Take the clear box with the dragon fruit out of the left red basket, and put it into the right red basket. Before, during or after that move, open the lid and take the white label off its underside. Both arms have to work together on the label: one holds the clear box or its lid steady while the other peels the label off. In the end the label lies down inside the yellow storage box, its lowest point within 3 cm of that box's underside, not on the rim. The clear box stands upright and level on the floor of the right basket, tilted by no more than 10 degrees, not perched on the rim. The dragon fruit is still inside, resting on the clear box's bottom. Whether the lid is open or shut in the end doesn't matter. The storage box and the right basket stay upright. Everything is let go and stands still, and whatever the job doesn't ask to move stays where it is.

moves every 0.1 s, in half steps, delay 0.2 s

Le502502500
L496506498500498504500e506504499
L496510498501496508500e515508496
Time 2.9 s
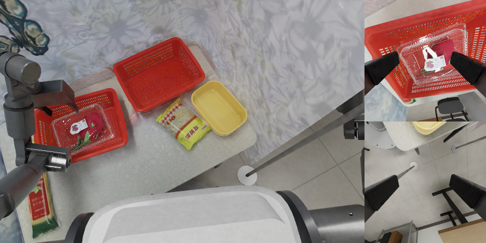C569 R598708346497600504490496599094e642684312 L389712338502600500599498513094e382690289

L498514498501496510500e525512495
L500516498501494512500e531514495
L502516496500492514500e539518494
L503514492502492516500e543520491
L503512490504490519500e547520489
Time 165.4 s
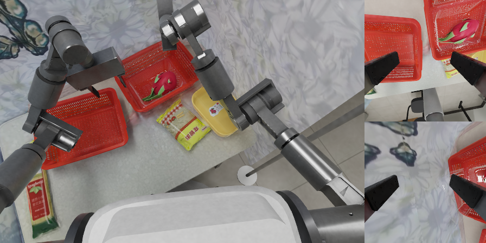C569 R486664414490560579508580441094e546662314 L438693352510599504593490535095e396669309

hold
hold
hold
hold
hold
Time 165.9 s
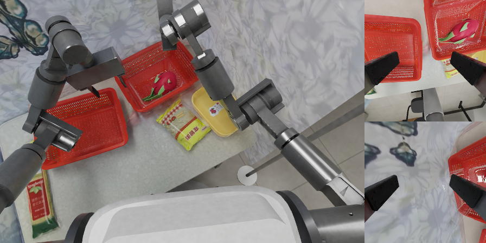C569 R486664414490560579508580441094e546662314 L438693352510599504593490535095e396669309

hold
hold
hold
hold
hold
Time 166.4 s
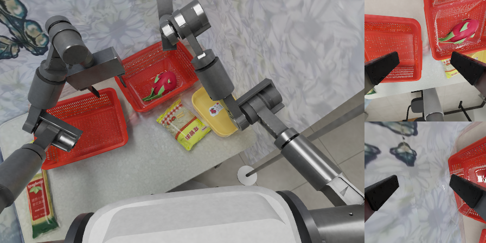C569 R486664414490560579508580441094e546662314 L438693352510599504593490535095e396669309

done
